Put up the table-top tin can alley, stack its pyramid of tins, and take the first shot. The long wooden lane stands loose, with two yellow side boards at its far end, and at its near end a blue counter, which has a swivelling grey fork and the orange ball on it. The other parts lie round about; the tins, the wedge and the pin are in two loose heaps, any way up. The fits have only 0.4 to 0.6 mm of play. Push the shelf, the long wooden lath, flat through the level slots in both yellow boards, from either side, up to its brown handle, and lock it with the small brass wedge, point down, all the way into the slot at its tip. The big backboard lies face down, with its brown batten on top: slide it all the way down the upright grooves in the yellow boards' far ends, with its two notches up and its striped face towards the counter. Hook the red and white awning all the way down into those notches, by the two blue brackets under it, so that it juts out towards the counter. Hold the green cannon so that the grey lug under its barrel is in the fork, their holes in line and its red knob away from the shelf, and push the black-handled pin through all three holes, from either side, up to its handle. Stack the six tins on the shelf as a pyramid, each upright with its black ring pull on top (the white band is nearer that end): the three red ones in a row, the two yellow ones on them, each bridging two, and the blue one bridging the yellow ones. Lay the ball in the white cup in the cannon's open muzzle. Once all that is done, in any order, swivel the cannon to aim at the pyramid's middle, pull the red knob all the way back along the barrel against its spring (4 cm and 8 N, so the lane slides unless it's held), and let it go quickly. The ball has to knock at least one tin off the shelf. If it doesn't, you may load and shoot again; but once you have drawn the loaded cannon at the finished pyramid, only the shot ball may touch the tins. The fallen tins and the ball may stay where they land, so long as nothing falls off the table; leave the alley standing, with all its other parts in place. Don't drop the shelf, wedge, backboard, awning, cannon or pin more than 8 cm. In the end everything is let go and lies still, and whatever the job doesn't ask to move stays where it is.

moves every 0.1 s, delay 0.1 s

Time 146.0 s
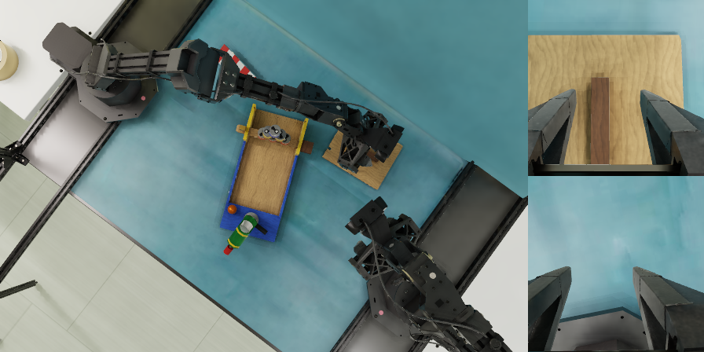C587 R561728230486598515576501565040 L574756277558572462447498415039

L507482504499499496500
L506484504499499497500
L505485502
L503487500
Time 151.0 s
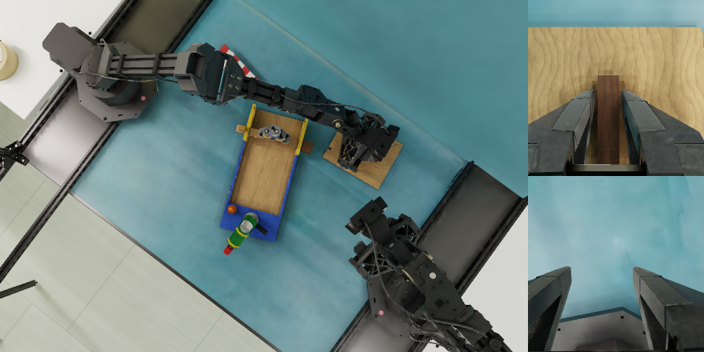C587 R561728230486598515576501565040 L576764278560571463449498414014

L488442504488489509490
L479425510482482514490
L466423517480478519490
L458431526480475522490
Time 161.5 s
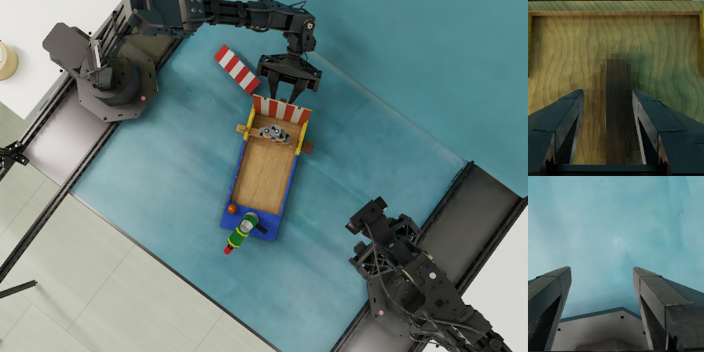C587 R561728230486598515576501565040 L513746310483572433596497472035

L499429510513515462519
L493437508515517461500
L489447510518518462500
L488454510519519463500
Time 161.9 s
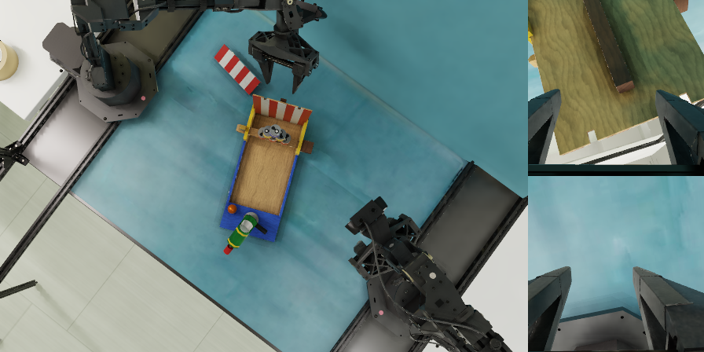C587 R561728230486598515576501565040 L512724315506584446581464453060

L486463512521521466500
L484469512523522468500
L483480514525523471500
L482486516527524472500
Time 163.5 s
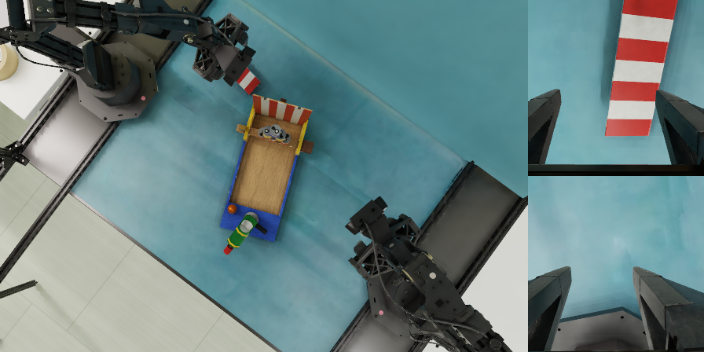C587 R561728230486598515576501565040 L486744338539592502438528427060

L500518499503507504500
L501510498502504502500
L502505498
L501505497
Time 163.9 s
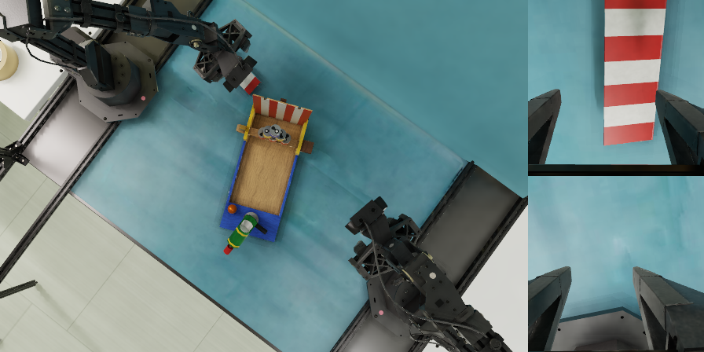C587 R561728230486598515576501565040 L485750338535594503432528433060

L501505497
L501505497
L501503498
hold
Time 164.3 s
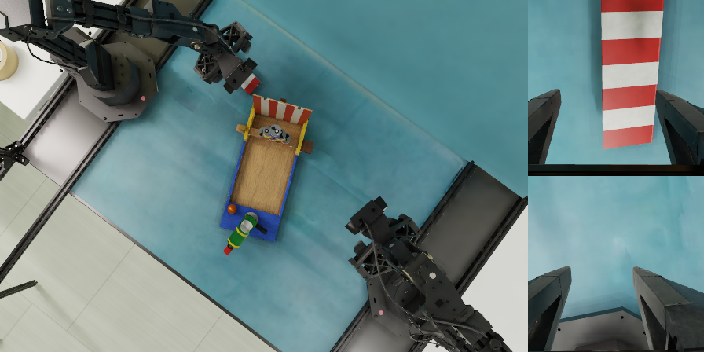C587 R561728230486598515576501565040 L485751338535594503431528434060

hold
hold
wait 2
L501503500
L500507500
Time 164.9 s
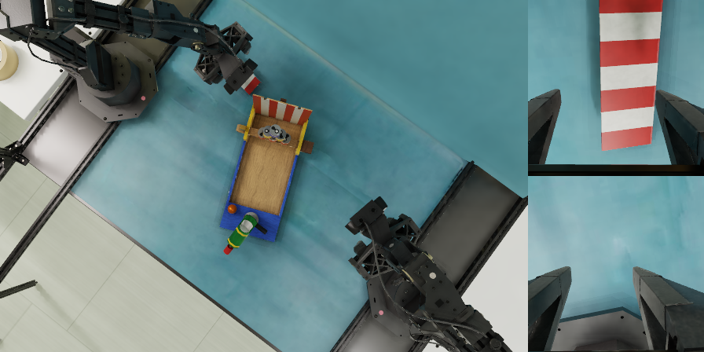C587 R561728230486598515576501565040 L486751337534594503431528434060

L500516500
L499523499
L498528499
L499528499
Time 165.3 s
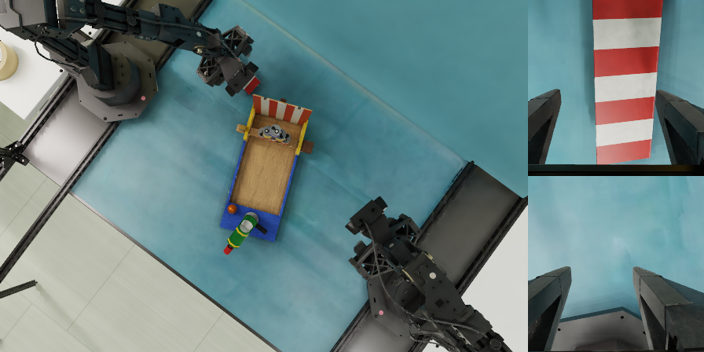C587 R561728230486598515576501565040 L486757337535594504431528434060

L499520500
L499513500
L498507499
L498503500
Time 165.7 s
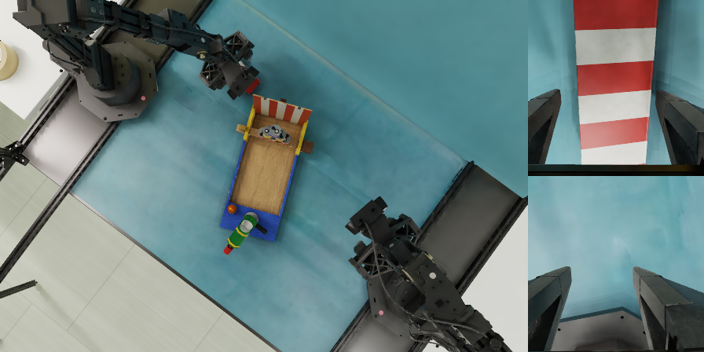C587 R561728230486598515576501565040 L486763337535594504431528433060

L497502499
L498501500
L498501499
L498501500
L497501499
hold
L499500500499500500460
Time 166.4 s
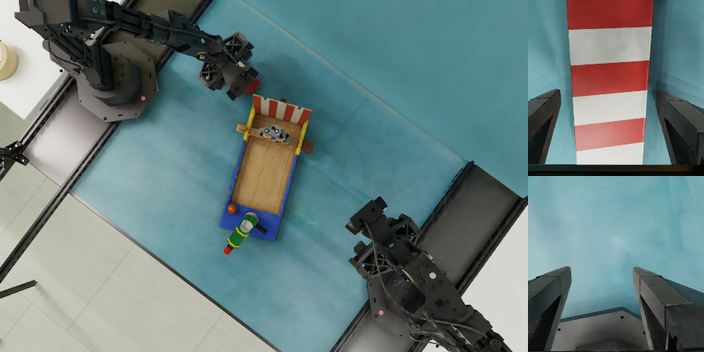C587 R561728230486598515576501565040 L486764337534594503431528433060

L501499500499500500460
L501499501500499500460
L501499501500499500460
L500500501500500500460
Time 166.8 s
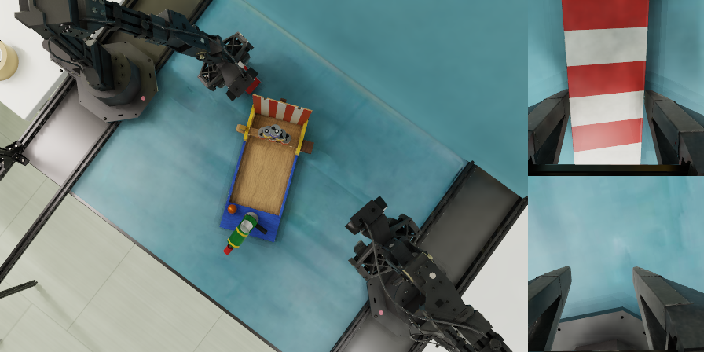C587 R561728230486598515576501565040 L486764337534594503430527434046

L501499500500500500460
hold
hold
hold
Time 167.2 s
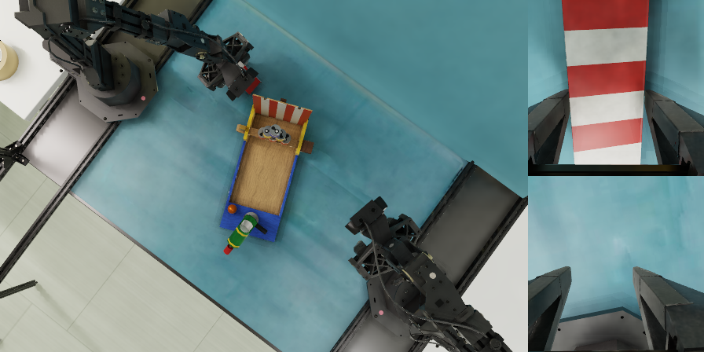C587 R561728230486598515576501565040 L486764337534594503431527433046

hold
R494496501499502500506 L501496500
R487493503498504501506 L501492500
R469484506496510502500 L501482500
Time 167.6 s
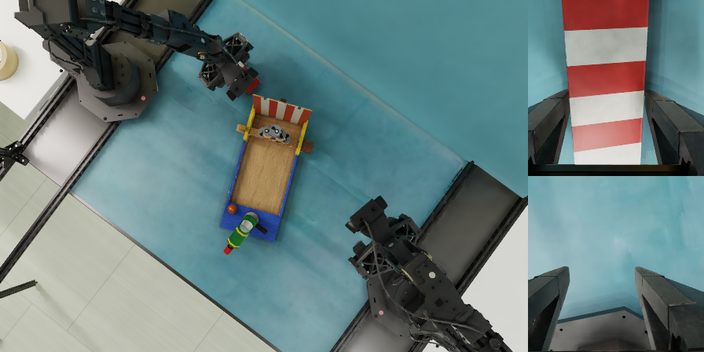C587 R560728230486598514578502563044 L485764337533594503430526433046

R454477508495516502500 L503472500
R443473510494523502500 L506453497498494494490
R438472511494528502500 L510438495496489489490
R439476512494533501500 L515430488493488488490
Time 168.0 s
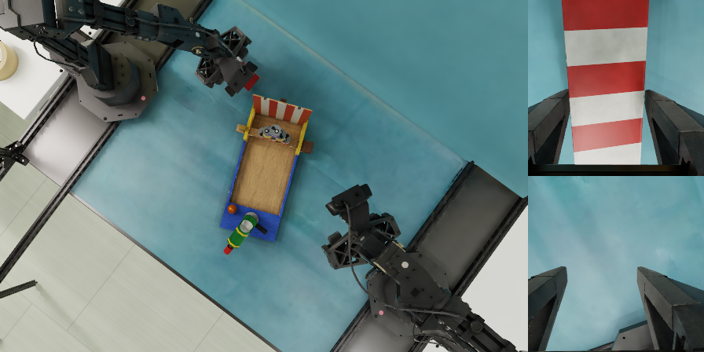C587 R545721233487599510591508540045 L485753337535593503435527429046

R439479511494535501500 L517430482492488489490
R442484511495536500500 L521431475490488492490
R445489511496537499500 L523433472489488495490
R449494509497537498500 L526436468489488499490
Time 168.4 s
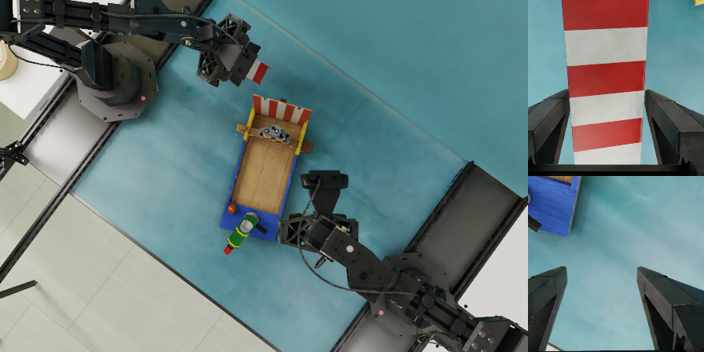C587 R524716237492599507599508493045 L490730330544590500451524416046

R451498509497537498500 L529438465489487501490
R453502508498537498500 L532446459489486505490
R455504509499538497500 L534452455489485508490
R458509507500538496500 L537470450492489511490
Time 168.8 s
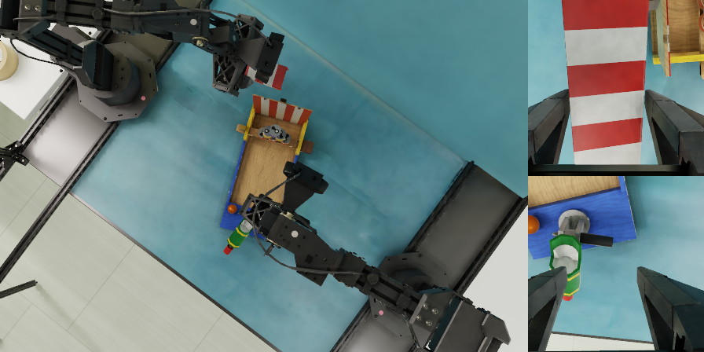C587 R506718240500600504584503446045 L500710318541591495467509406046

R460513507501538496500 L538487448494492513490
R463518506502537495500 L529512460498497512490
R464521505502537495500 L520529474501501511490
R469527505503537493500 L511527487502502507490
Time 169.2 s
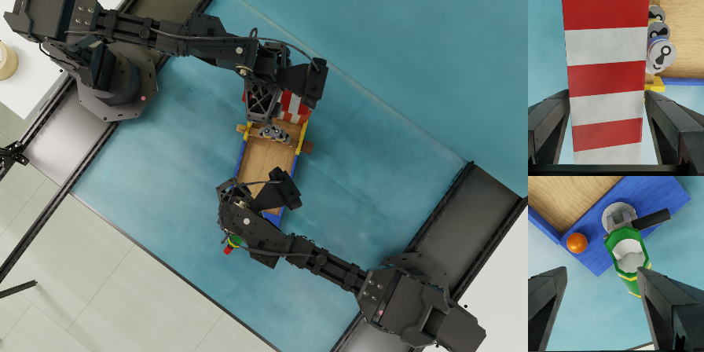C587 R492727243509600502547497412045 L510709302526596492476499403046

R473531504504537492500 L507519493501501504490
R480532502504532492500 L504506497
R485530500504527492500 L504499498
R492519499503518494500 L504496498
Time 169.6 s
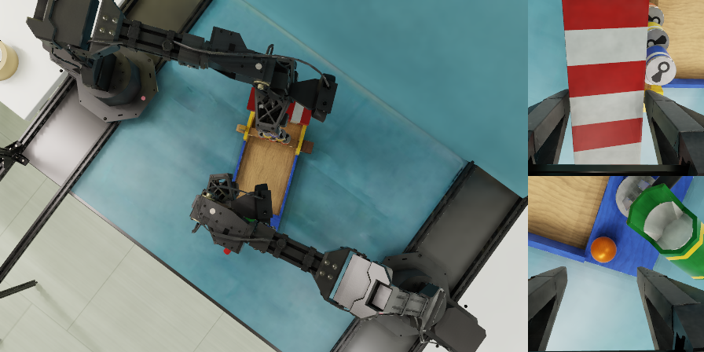C587 R483742245521598498503498400045 L512717301519598494475499403046

R495510499503512496500 L504495498
R497497499502506499500 L504495497
R498491499 L503495498
R499486499 L502496498
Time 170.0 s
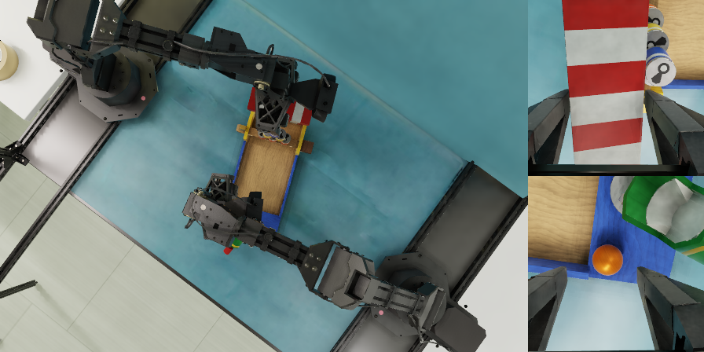C587 R482750245527596496488499401045 L512717300519598494475499403046

R499486499 L502496498
R498486498 L501498500
R499486499 L501498500
R498487499
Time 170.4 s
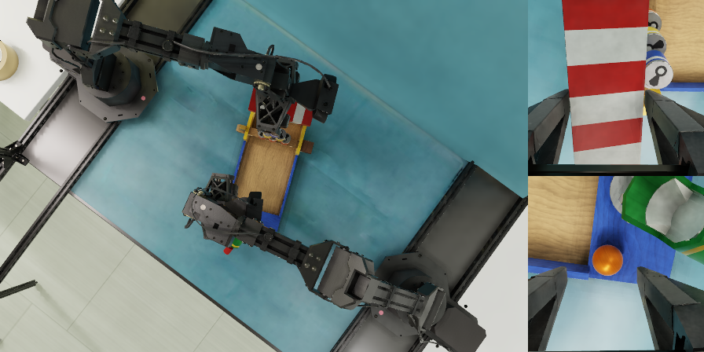C587 R482750245527596496488500401045 L512716300520598493475499403046

R498488499
R499489499
R499492500
R500497501
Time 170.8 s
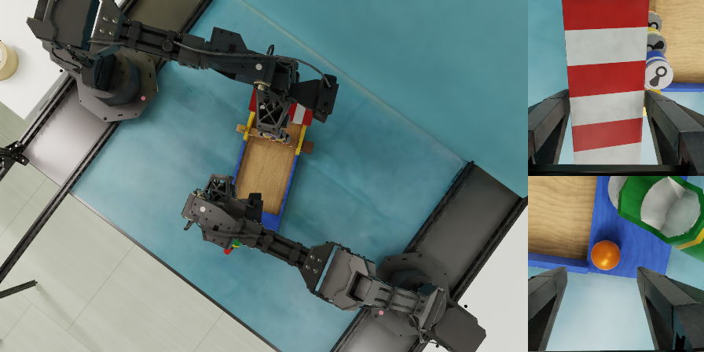C587 R482747244526597497488500401045 L513716300520598493475499403046

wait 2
L500503500
L501507499
L500507499
L499510500
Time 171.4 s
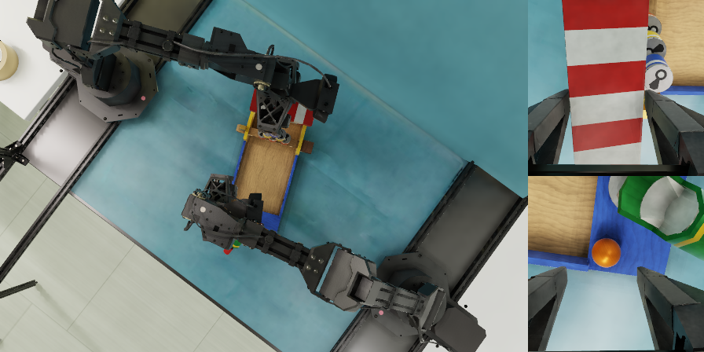C587 R482747244526597497488501401045 L513716300522597493475499403046

L498512500500501502490
L497512500
L497510500
L497509500
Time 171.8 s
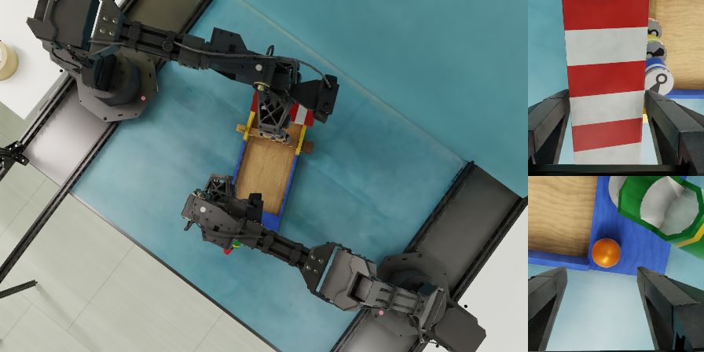C587 R482747244526597497488501401045 L514716300523597493474499403046

L496509500
L497509502
L498509504
L499507506
L500506508
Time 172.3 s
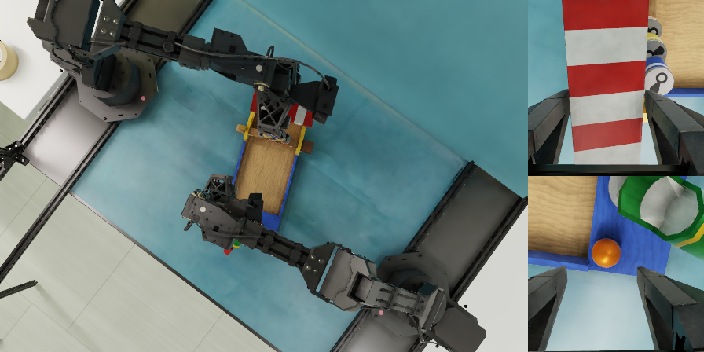C587 R482747244526597497488501401045 L513717300522597493473499404046

L500505509
L500505509
L500505506
L499506504
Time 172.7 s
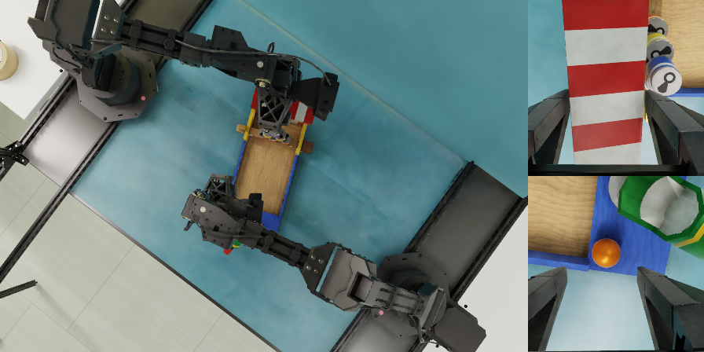C587 R482747244526597497488501401045 L514717301522597493473499404046

L499508503
L498510502
L498511501499499497490
L497511500498499494490
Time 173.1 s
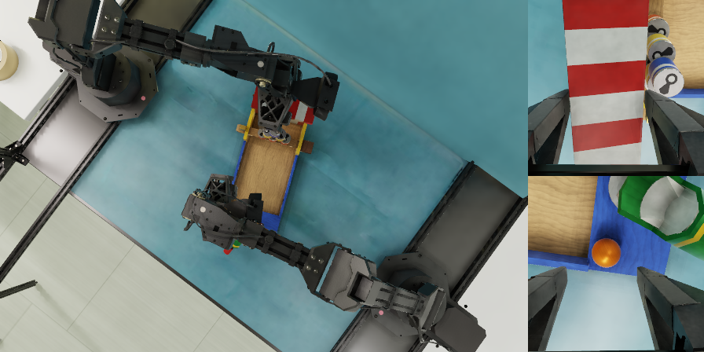C587 R482747244526597497488501401045 L514718301523597493473499404046

L497511499497499494490
L497511498498500496490
L496511499
L496510500
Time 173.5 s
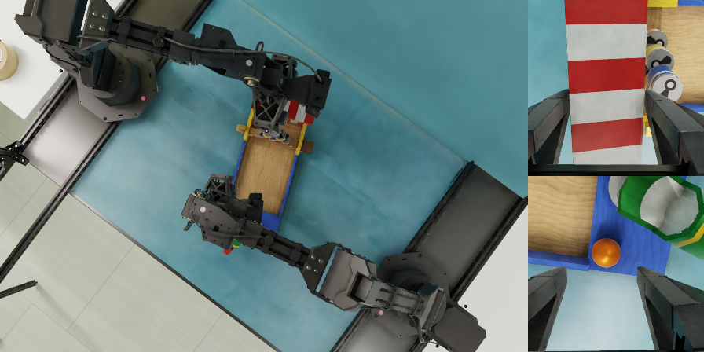C587 R482747244526597497488501401045 L514718301532594490474499404045

L495511500
L494511500
L493511501
L492511501
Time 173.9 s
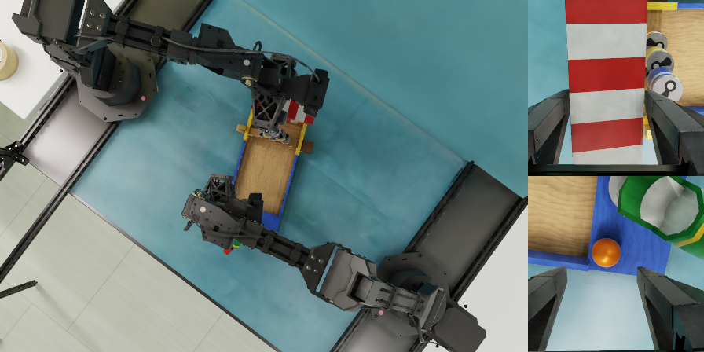C587 R482747244526597497488501401045 L514718301533594490474499404045

L491511502500499503490
L491511501500500503490
L490511501500500504490
L491511501500500504490
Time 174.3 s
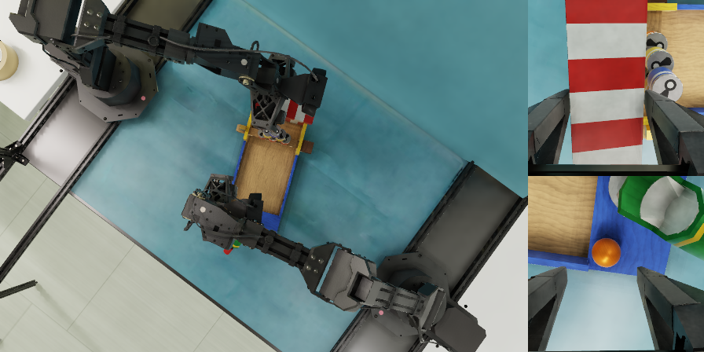C587 R482747244526597497488501401045 L514718301534593490474499404045

L492512501501500505490
L493514500501500507490
L494516500502500509490
L496517500502500510490
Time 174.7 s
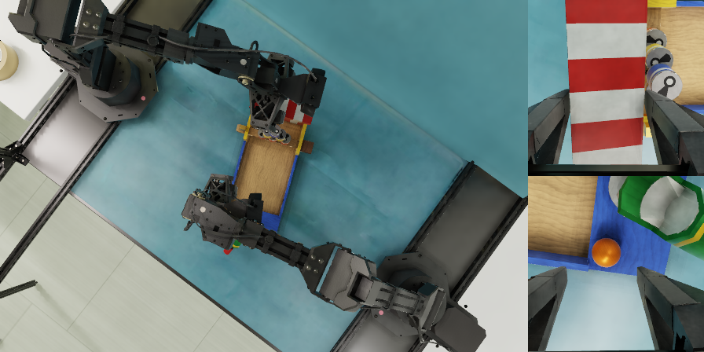C587 R482747244526597497488501401045 L513718301533594490474499404045

L497519500502500510490
L497520499502499509490
L497523499502499509490
L497524499502500509490
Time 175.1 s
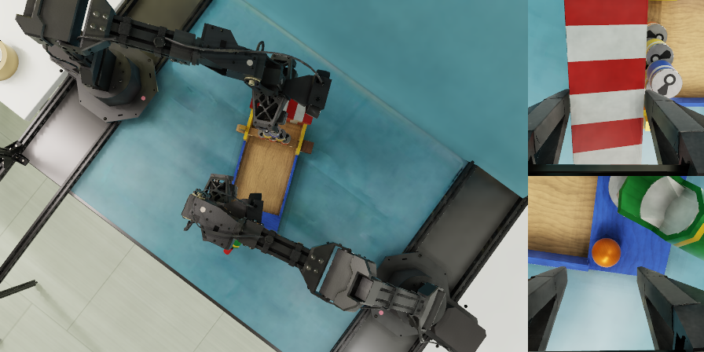C587 R482747244526597497488501401045 L513718301529595491474499404045

L496524499502500508490
L500500500500500500490
hold
L500503500
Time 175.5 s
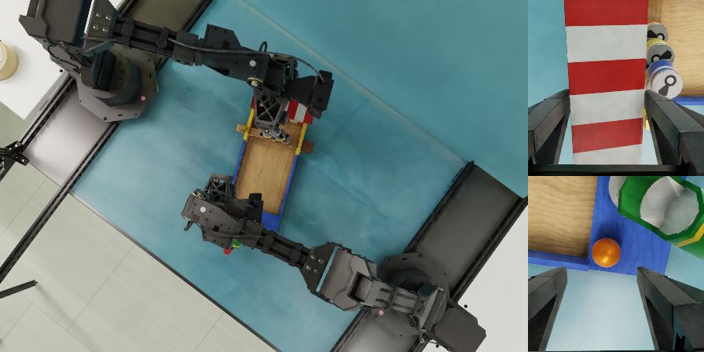C587 R482747244526597497488501401045 L514718301527596491474499404045

L499503500
L499503500
L499501500
L499498501
L499497501
L500498500
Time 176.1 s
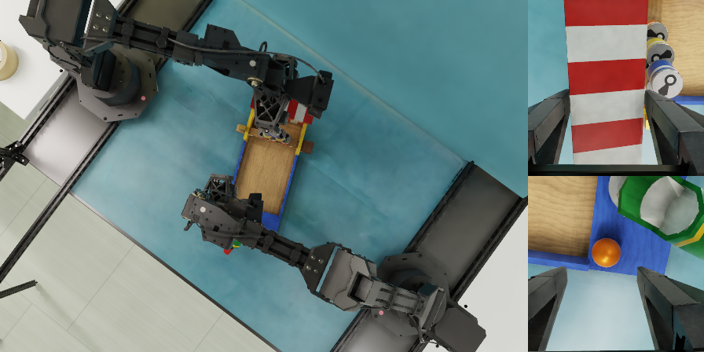C587 R482747244526597497488501401045 L513718301527596491474499404045

L499495497499500500490
L498494493498500500490
L498494494
L499494496
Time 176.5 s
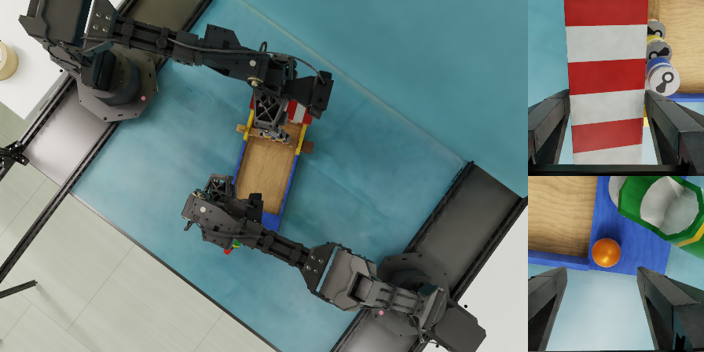C587 R482747244526597497488501401045 L513718301526596491474498404045

L499494497
L500494498
L500495498
L501494499
L500494498
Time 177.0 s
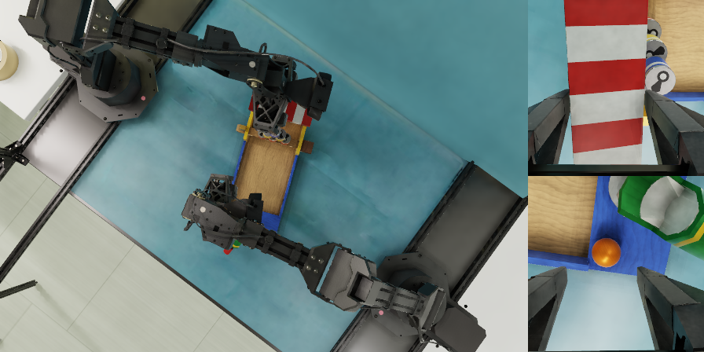C587 R482747244526597497488501401045 L513718300526596490474497404045

L501496500
L501497499
hold
hold
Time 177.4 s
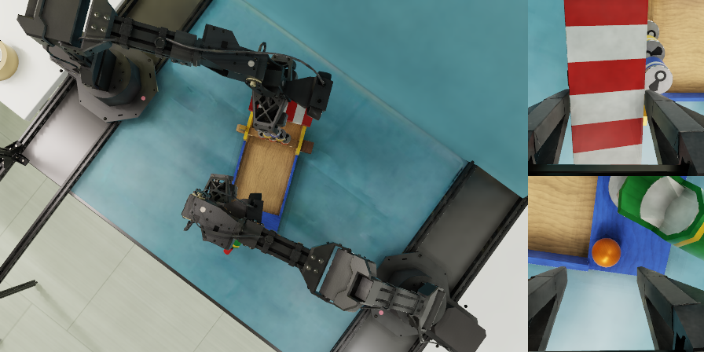C587 R482747244526597497488501401045 L513717300527596490474497404045

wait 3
L500504500
L500509500500500499490
L500511500
L498512500
L497510500
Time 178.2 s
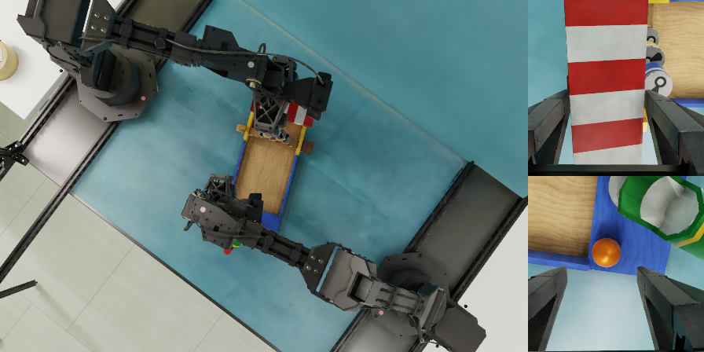C587 R482747244526597497488501401045 L513718300529595489474497404045

L497508501
L498506502
L497506502
L498506504
L499506506
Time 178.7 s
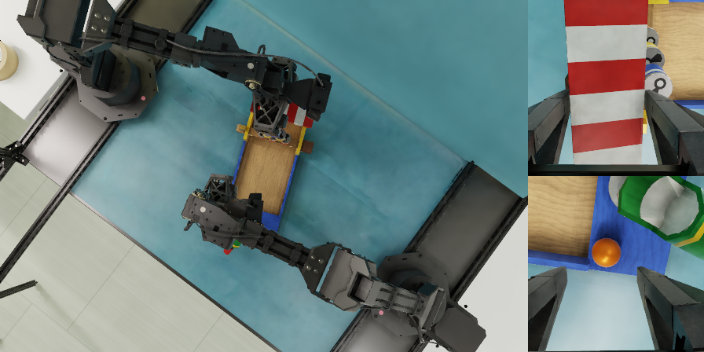C587 R482747244526597497488501401045 L513718299529595489474497404045

L499505507
L501503509
L501504510
L501504509
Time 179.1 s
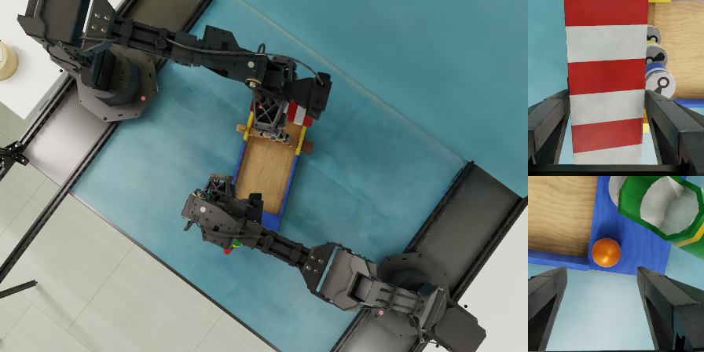C587 R482747244526597497488501401045 L513719300528595489473497404045

L500504507
L500504505
L499507504
L499509504
L499510503499499497490
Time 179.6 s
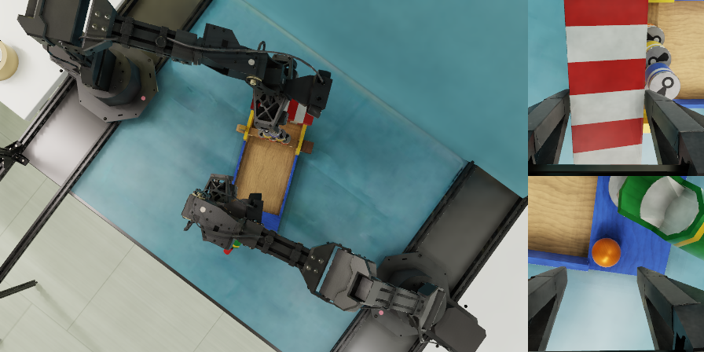C587 R482747244526597497488501401045 L514719301529595489474497404045

L498510501498500494490
L498506501498500493490
L498505501498500493490
L498504502499500496490
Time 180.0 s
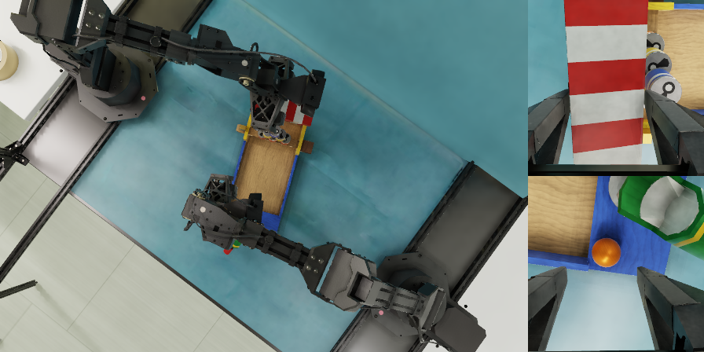C587 R482747244526597497488501401045 L513721301535593487474496404045

L498503501
L497504502
L496504502
L495505502
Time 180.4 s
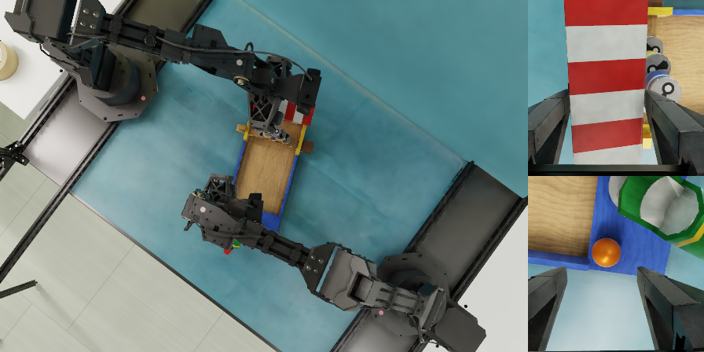C587 R482747244526597497488501401045 L513721301538591486474496404045

L496504502
L495505502
L495504502
L495504502
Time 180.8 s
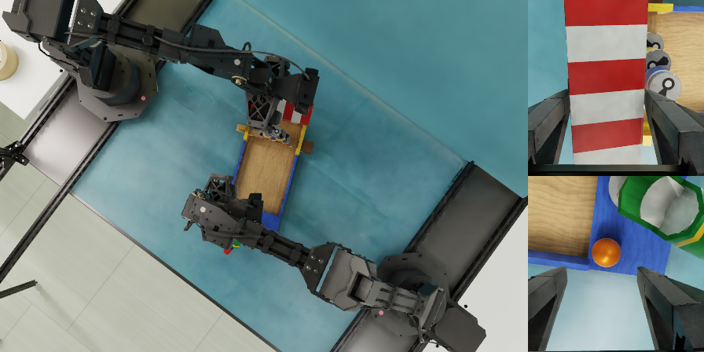C587 R482747244526597497488501401045 L512721301538591486474496403045

L496504502
L497506502501501503490
L498507501501501504490
L499508501502500506490
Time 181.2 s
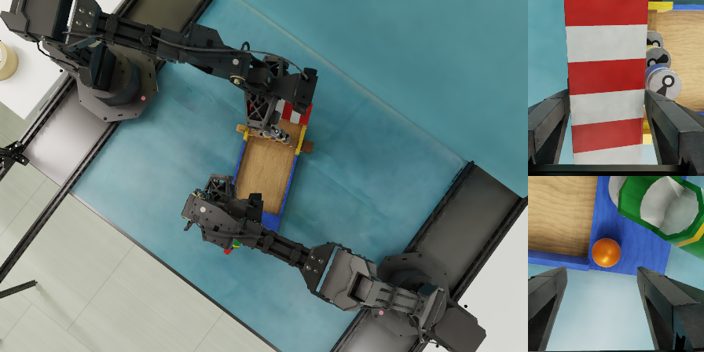C587 R482747244526597497488501401045 L511721301538592486474496404045

L502510500502500506490
L502512500502500507490
L503511500502500506490
L503511499501500505490
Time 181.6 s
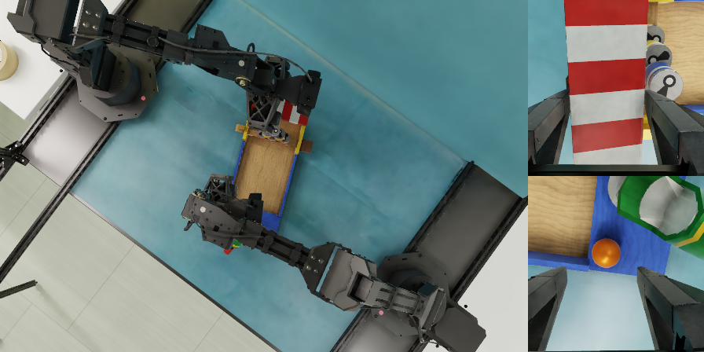C587 R482747244526597497488501401045 L511723301532594488474496404045

L503511499501500505490
L502509500501500504490
L502506500
L502505499
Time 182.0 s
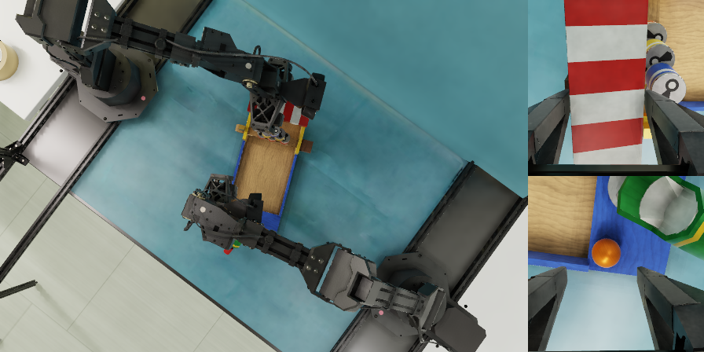C587 R482747244526597497488501401045 L512724301528595489474496403045

L502505500
L502505500
L502505500
L501505500
L500504500
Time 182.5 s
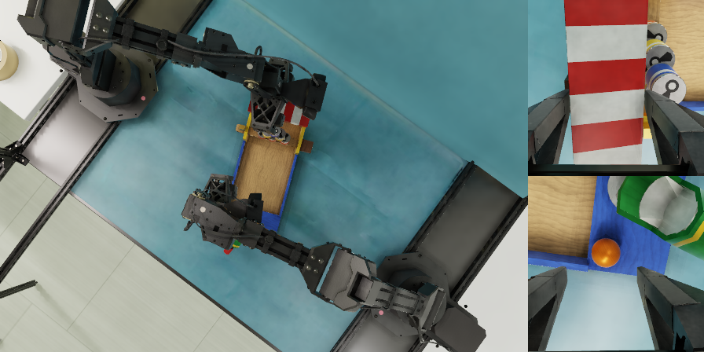C587 R482747244526597497488501401045 L512725301528595489474496403045

L501503500
R500503500 L501504500500500500514
R500507501 L500503500500500500514
R501516500 L499500500500500500512
